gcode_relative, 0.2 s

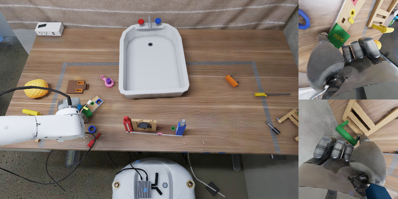R 503 -671 46, -21 -12 -97, -49 87 0, 10, tips -44 -152 230, -43 -168 230, -20 -142 134, 1 -143 131, 21 -149 123. L 502 332 22, -16 19 -97, 78 63 -1, 58, tips -71 133 221, -73 206 221, -32 149 122, -11 150 120, 9 156 112. Camera 158 9 845, 46 1 -89, -1 -100 -1

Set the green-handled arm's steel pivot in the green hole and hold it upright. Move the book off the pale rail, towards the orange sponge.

T1 G91 G1 X0.1 Y0.4 Z0.0 A0.1 B-0.1 C0.0 S0.0
T2 G91 G1 X0.0 Y0.0 Z0.0 A0.0 B0.0 C0.0 S14.7
